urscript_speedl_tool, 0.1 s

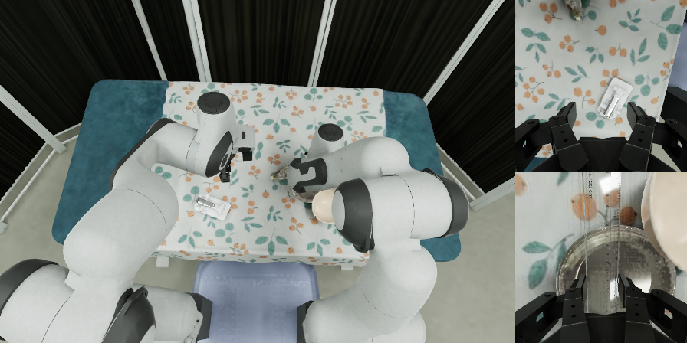R 205 1115 493, 0 100 0, -37 0 -93, 34. L -92 898 436, -1 100 2, 7 2 -100, 60. Camera 1144, 0 90 43, 100 0 0

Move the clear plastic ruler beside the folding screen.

speedl(in_tool([-0.001, -0.010, -0.038, 0.00, 0.00, 0.00]), a=5) # right
rq_move(195) # right
speedl(in_tool([0.123, -0.040, 0.060, 0.01, 0.02, -0.12]), a=5) # left
rq_move(75) # left
